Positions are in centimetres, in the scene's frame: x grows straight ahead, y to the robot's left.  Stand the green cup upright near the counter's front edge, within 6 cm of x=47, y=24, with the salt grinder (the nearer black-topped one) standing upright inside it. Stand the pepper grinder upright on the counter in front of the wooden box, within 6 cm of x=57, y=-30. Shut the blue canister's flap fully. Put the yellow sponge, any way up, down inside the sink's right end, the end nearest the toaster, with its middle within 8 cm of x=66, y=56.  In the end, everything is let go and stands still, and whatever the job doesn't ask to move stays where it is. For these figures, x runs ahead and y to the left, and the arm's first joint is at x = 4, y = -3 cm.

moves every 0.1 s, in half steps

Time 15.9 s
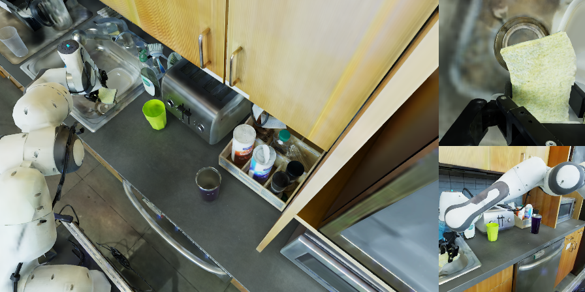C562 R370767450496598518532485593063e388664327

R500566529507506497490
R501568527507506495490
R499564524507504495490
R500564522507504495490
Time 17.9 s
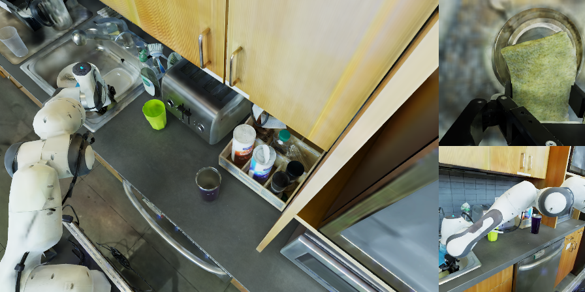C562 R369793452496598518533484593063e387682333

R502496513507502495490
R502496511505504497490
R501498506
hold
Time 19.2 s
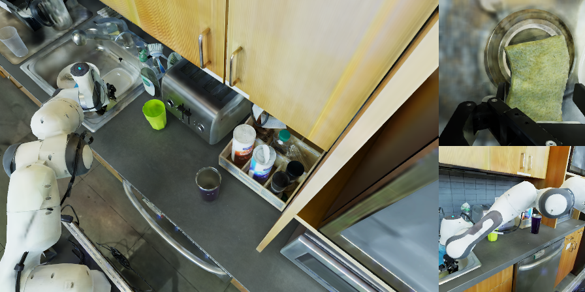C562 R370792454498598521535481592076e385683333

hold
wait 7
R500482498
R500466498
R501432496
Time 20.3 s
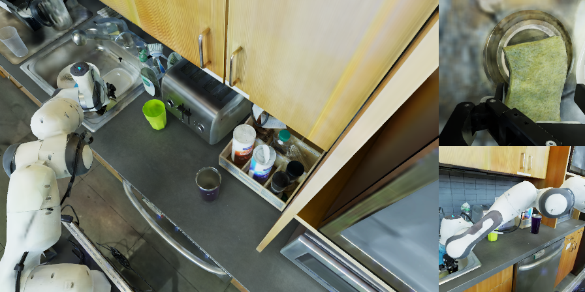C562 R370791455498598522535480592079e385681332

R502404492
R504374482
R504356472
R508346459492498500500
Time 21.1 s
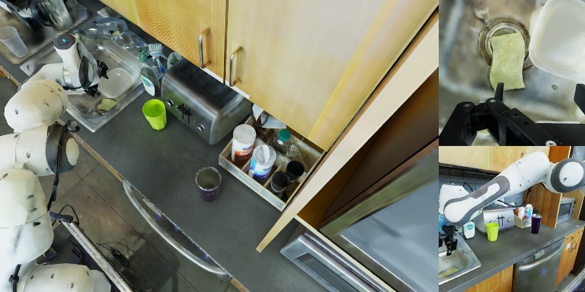C562 R373755454498597524533478592079e387658324

R592408398487472495500
R593424396486470497500
R584436399488470498500
R570440406490472498500
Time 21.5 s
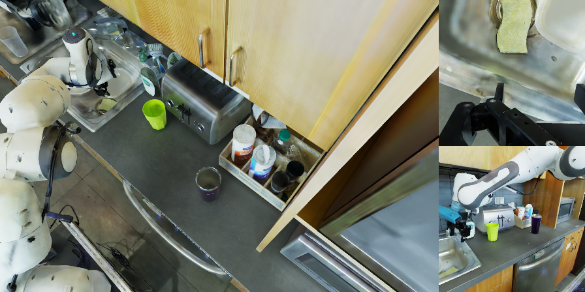C562 R389744445498598522522479595079e393646317

R540458424490478500500
R536458426490478500500
R539456426490476500500
R550450424492474500500
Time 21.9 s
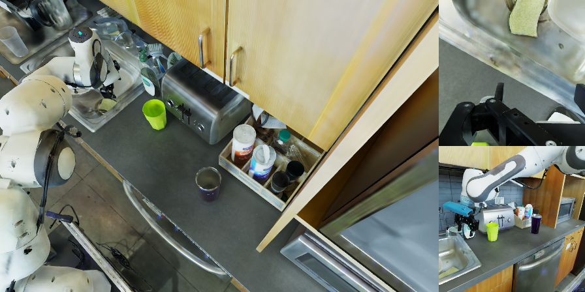C562 R396739438498598519513481597079e396640312

R539458437492480500500
R544456433492478500500
R547458430492476500500
R554458425492474500500
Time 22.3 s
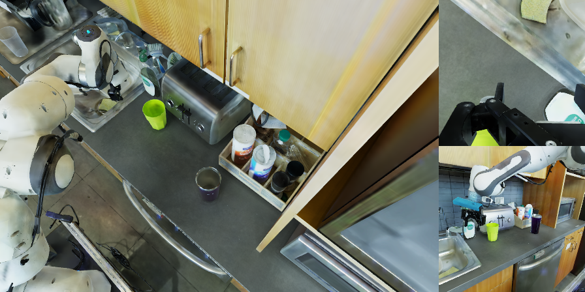C562 R404735433497598518506482598079e399635307

R563458419492472498500
R568460418492470498500
R568464416492470498500
R542472433492478500500
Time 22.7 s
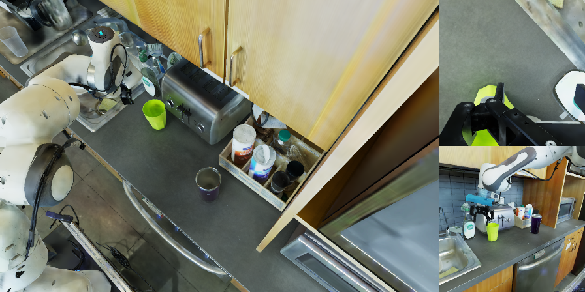C562 R416730425497599516495484599079e402631301

R542474433492478500500
R545474432492474500500
R558474426492472498500
R545476438494478501500
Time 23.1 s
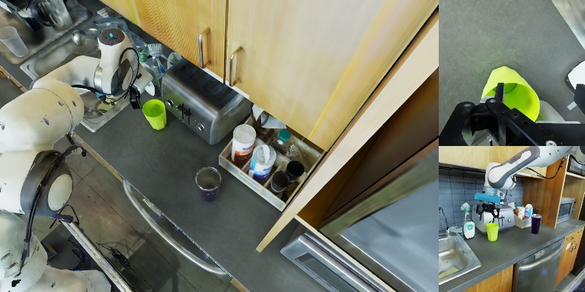C562 R424728418497599514485486598079e404628297

R545474438494478501500
R541474439494478501500
R541476439494478499500
R538476442494480499500
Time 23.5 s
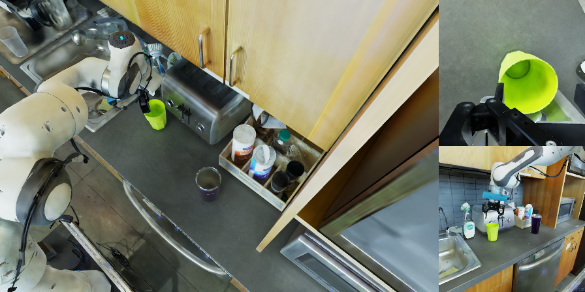C562 R432726412497599512478487597079e406626294

R526480452494484501500
R519480457494484501500
R514482462496486501500
R513484464496486501500
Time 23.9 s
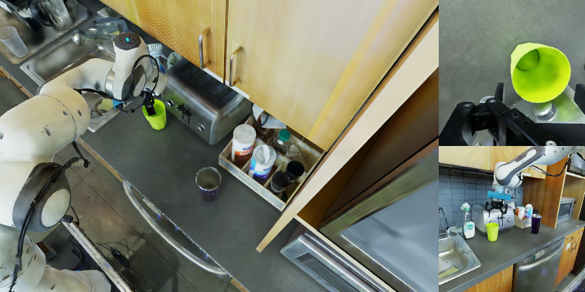C562 R437725409497599511473488595079e406625291

R511484466496488501500
R511484466496488501500
R511484467496490501500
R511482467496490501500
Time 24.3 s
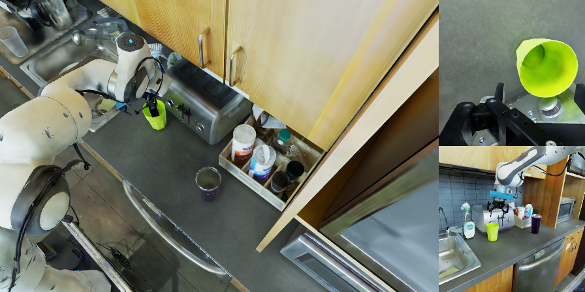C562 R440725407497599511470489595079e407625290

R506484469496490501500
R502484472495490503500
R497486475495492503500
R497486477495494503500
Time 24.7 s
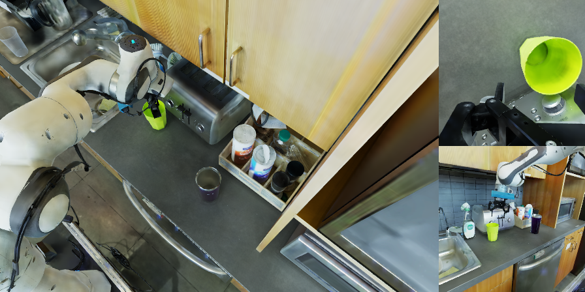C562 R442724405497599511468489594079e407624290

R496486479496494501500
R496486479496494501500
R495488483496494501500
R497492487
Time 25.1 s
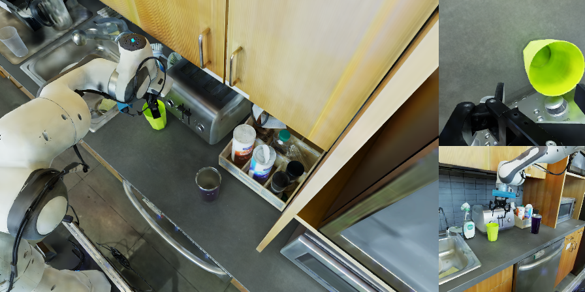C562 R441723403496600509466490594079e407624289

R497496493
hold
hold
R500504502
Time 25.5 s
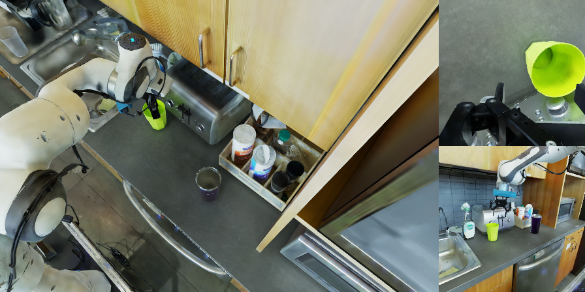C562 R441722402496600508465491593079e407623288

R499502504
R501502504
R501502504
R501502504
R501502504
R501502504
R501502504
R503502505
R503502505
R503502505
R501502504
R501502504
R501500504
R501500504
R501500504
R501500504
R501512504502500500461
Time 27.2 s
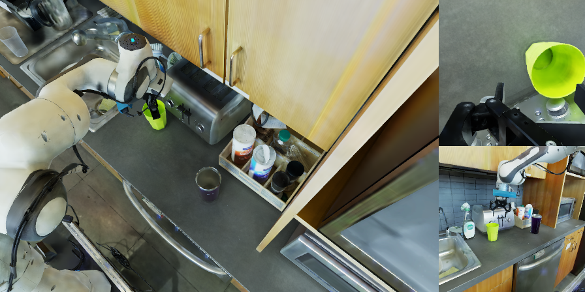C562 R441723402496600508465491593078e407624288

R499526506502500500461
R497546505502500500464
R495562505500500500474
R493568503500500500483
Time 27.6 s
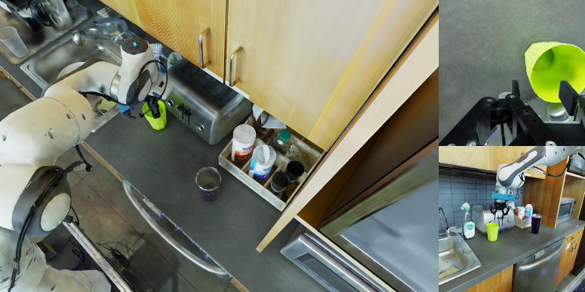C562 R441728404496600508465491593045e408625291

R494566501500500500491
R494550499
R494540499
R495530497
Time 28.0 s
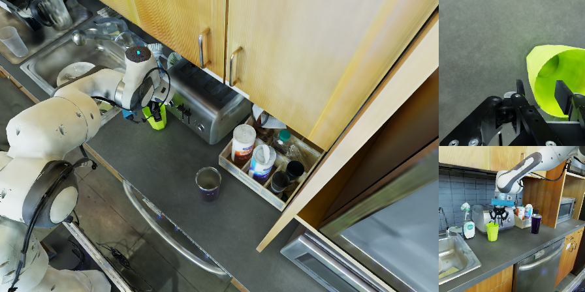C562 R441736405496600507465491593040e409627294

R495526497
R495524495
R493518494
R493518494
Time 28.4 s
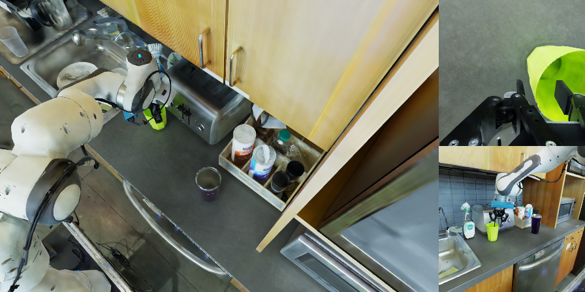C562 R441739405496600508466491593040e409628295

R493518494
R493520494
R493518494
R493514494
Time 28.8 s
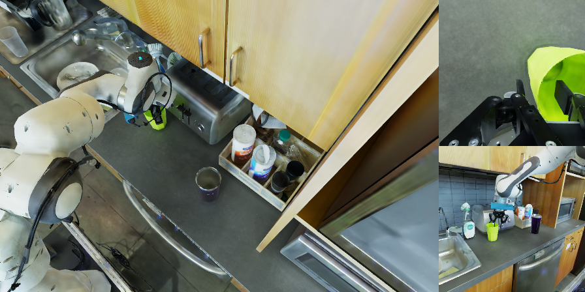C562 R441742405496600508466491593040e410629296

R493508494
R495504495
R495502493
R495500493
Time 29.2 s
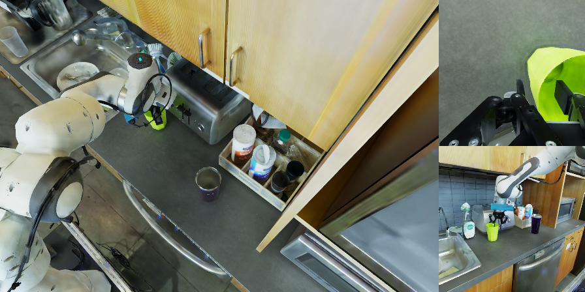C562 R440743405496600508465491593040e410629297

R495498493
R497496493
R499494494
R501492494
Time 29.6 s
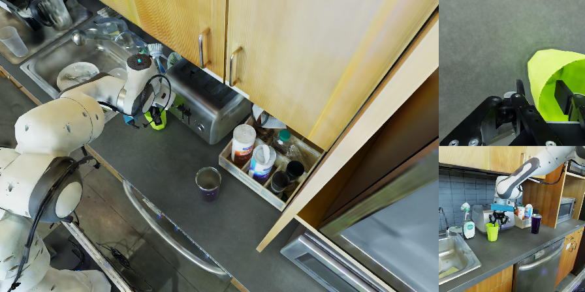C562 R440744405496600508465491593040e409629297

R501494496
R499496496
hold
hold
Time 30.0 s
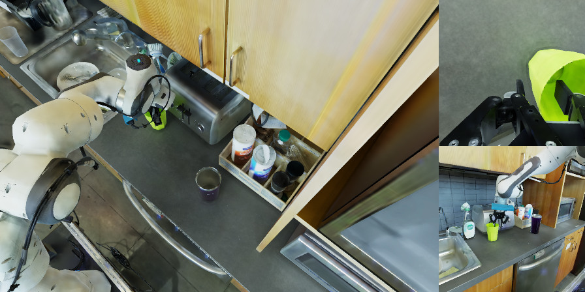C562 R440743404496600508466491593040e409628296

hold
hold
hold
hold
R502500502500500500460
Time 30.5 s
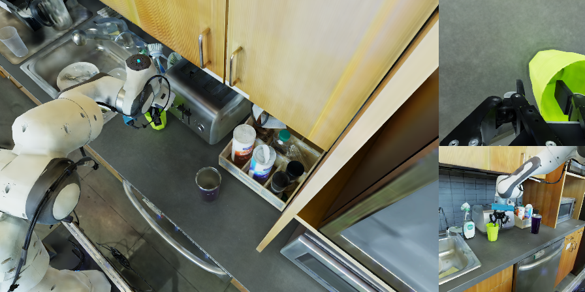C562 R440743404496600508466491593040e409628296

R502500502500500500460
R502500502500500500463
R502500502500500500472
R502500502500500500481
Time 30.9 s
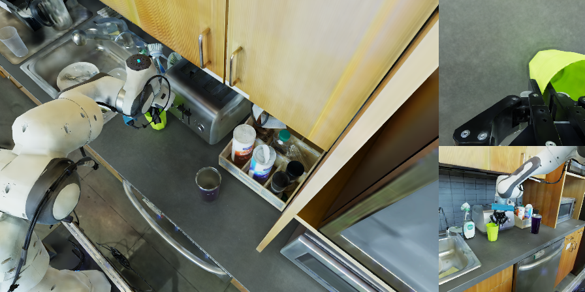C562 R440743404496600508466491593008e409628296

R502500502500500500490
R502500502500500500495
R502500502500500500495
R502500502500500500495
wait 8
R492482490
R482464478
R466452456
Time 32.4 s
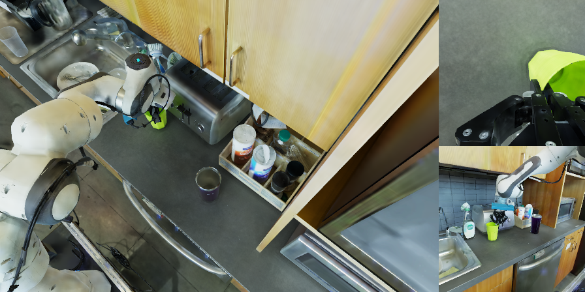C562 R440741405496600509465490593006e408627295

R450446433
R447454422
R440466406
R435478397
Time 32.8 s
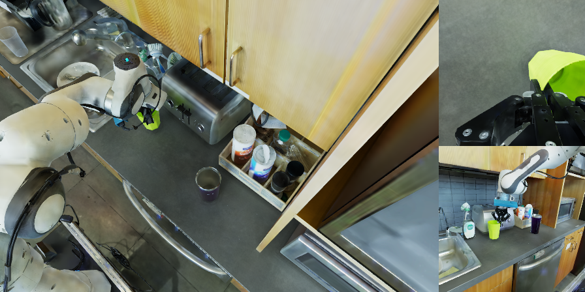C562 R434735398496599509464490593006e405623287

R431488390
R444492413
R446494415
R444498415502506498495
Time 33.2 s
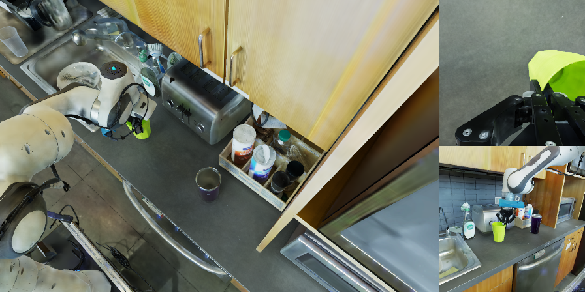C562 R426735387495600507464491593006e401619278

R441500408502506498495
R441508410
R445510417
R456512428
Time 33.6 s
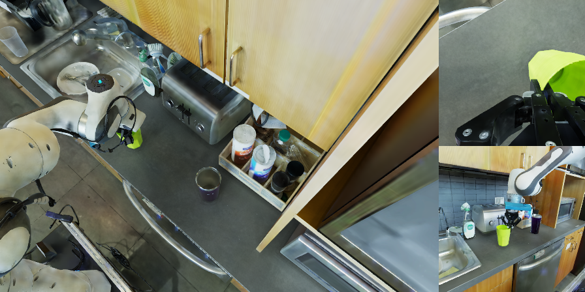C562 R419736378495600507464492593006e398616271

R467510442
R475514454
R481516465
R483516472
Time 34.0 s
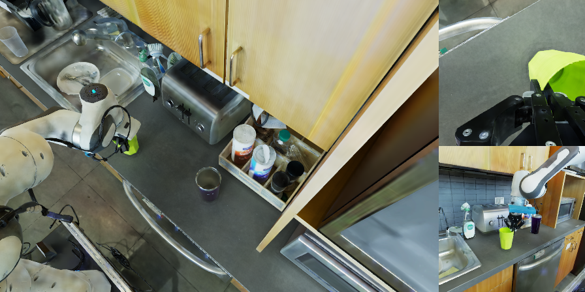C562 R416739373495600507464491593006e397615267

R485516474
R486514479
R488514481
R489514483
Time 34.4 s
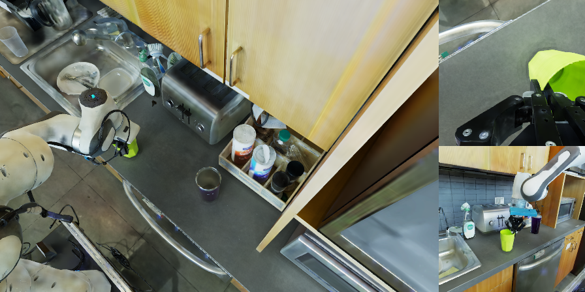C562 R415741371496600508464491593006e397615267

R491514486
R490510488
R492506490
R491504492
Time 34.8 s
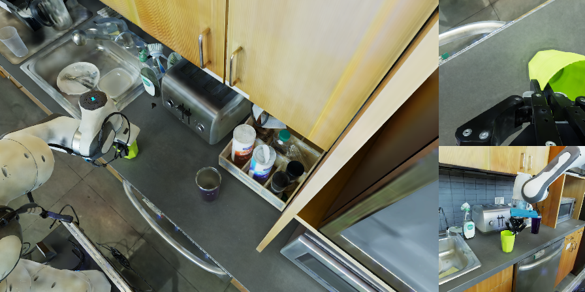C562 R415742370496600508464491593006e397615267

R491502492
R491502492
R493502493
R495500493
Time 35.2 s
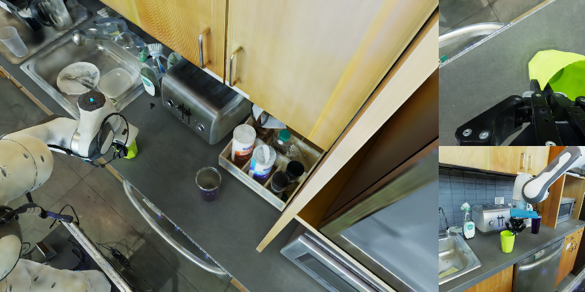C562 R414743370496600509466491593006e397615267

R498500491
R500500492
R501500494
R503500496
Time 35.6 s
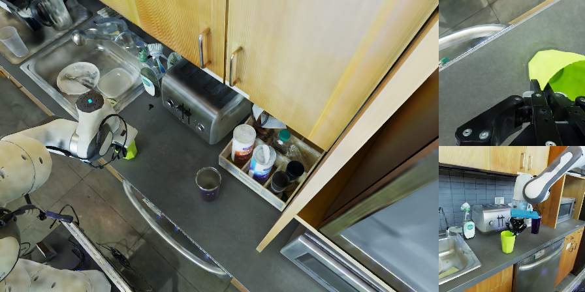C562 R413743369496600509466490594006e396615266

hold
hold
hold
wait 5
R502500500500498500540
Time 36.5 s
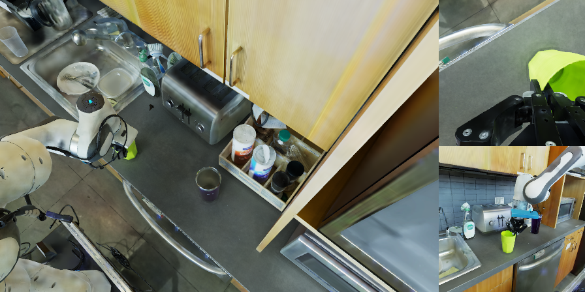C562 R414743369496600509466490594006e396615266

R502500500500498500540
R500500500500498500540
R500500500500498500540
R500500502500498500540
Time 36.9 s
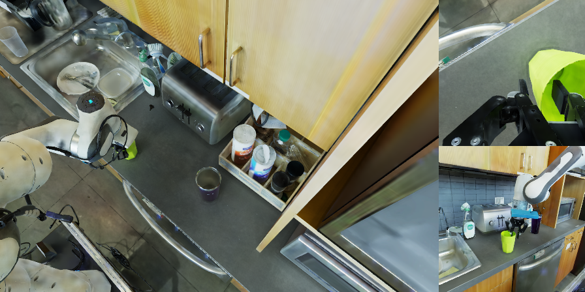C562 R414743369496600509467490594038e397615266

R500500502500498500535
R500500502500498500526
R500500502500498500518
R500500502500500500509
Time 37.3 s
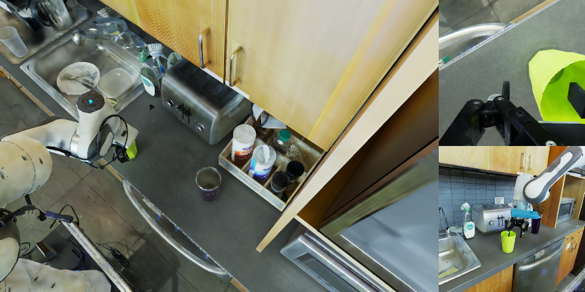C562 R414743369496600509466490593067e397615266

hold
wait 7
R502474498
R505448495
R523420486501498496500
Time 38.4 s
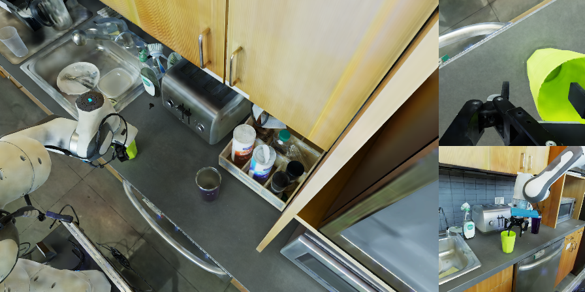C562 R414740370496600509466490593068e396615264

R542400476501498494500
R566408465502496490500
R584424456503494486500
R591444453503492484500
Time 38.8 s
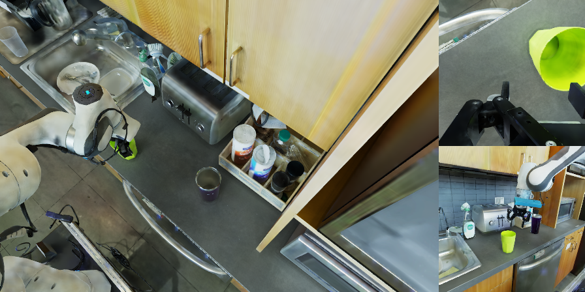C562 R422728368500599512465489593068e394614256

R592460451501492484500
R592470449501492484500
R592472449501492484500
R570480457500492488500
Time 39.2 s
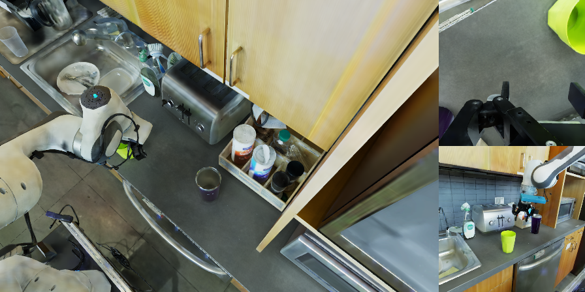C562 R436723363506599514462489592068e394614251

R570478459503492486500
R574478458503490486500
R584474456504490482500
R569480463503492486500
